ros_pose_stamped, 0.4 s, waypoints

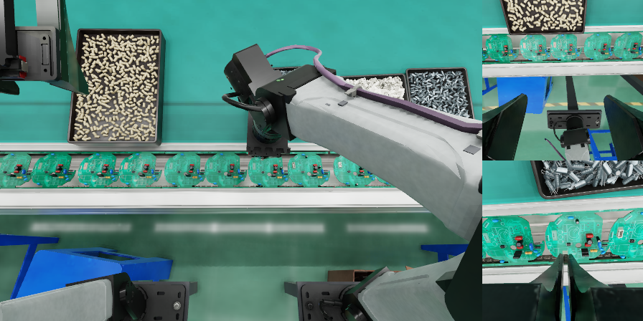R 292 -42 66, 35 -1 -94, -5 -100 -1, 5. L 272 250 308, 46 -2 -89, -1 -100 1, 87. Camera 55 6 558, 41 0 -91, 0 -100 0
right_pose: {position: {x: 0.2925, y: -0.0425, z: 0.0655}, orientation: {x: 0.984, y: -0.026, z: 0.177, w: 0.000}}
right_gripper: {position: 0.0047}
left_pose: {position: {x: 0.2715, y: 0.2503, z: 0.3075}, orientation: {x: 0.972, y: -0.005, z: 0.237, w: 0.007}}
left_gripper: {position: 0.0870}

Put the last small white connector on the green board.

right_pose: {position: {x: 0.2926, y: -0.0279, z: 0.0469}, orientation: {x: 0.982, y: 0.002, z: 0.188, w: -0.018}}
right_gripper: {position: 0.0020}
left_pose: {position: {x: 0.2714, y: 0.2503, z: 0.3076}, orientation: {x: 0.972, y: -0.005, z: 0.237, w: 0.007}}
